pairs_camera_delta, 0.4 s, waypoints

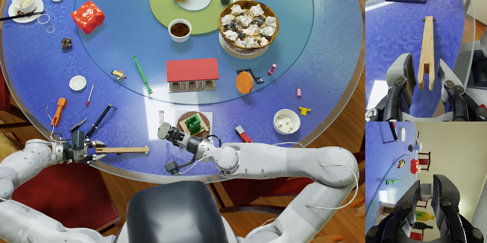R -74 31 994, -89 -38 25, -13 -30 -94, 15. L -305 114 1127, 96 -3 28, 13 92 -36, 33. Camera 1139, -1 -36 -93

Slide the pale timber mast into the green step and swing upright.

R: position x=+0 y=+0 z=+0 grip=-15 | L: position x=+13 y=+0 z=+1 rotation rx=-0.3 ry=+1.6 rz=+2.0 grip=+1
